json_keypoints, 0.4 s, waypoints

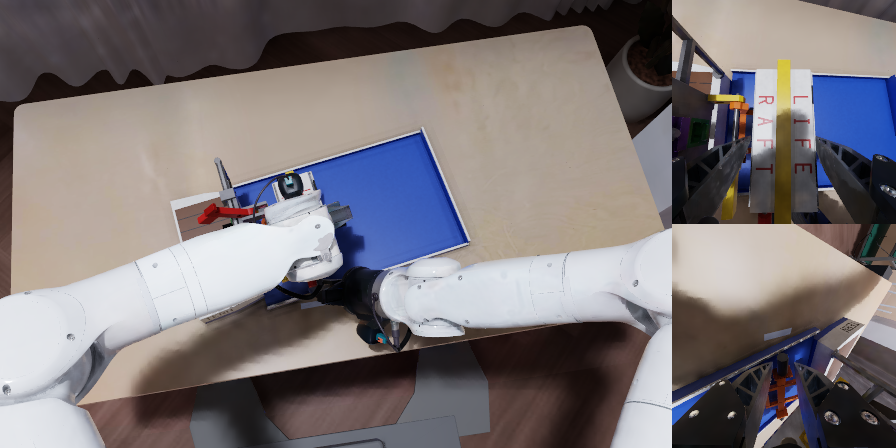R 384 11 42, 31 60 -74, -14 80 59, 26. L 472 22 106, 38 -1 -93, 17 -98 8, 72. Camera 172 15 999, 31 -4 -95, -14 -99 0
{"right": {"points": [346.6, -60.6, 130.5, 387.0, -7.0, 28.4, 380.7, 29.5, 55.3]}, "left": {"points": [426.7, 23.4, 217.1, 480.0, -22.7, 109.6, 464.3, 67.6, 102.4]}}

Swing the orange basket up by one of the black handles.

{"right": {"points": [352.0, -54.2, 120.5, 392.2, -0.6, 18.3, 385.9, 36.2, 45.6]}, "left": {"points": [426.8, 23.7, 216.9, 476.7, -2.4, 107.9, 467.9, 47.8, 103.9]}}
